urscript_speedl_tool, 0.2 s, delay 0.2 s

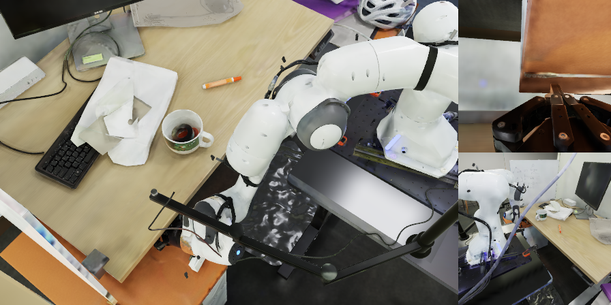R -235 1314 508, -75 52 41, -48 1 -88, 0. Camera 1183, 0 86 51, 100 0 0

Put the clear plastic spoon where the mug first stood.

speedl(in_tool([0.006, -0.001, 0.005, 0.00, 0.00, 0.00]), a=5)
rq_move(254)
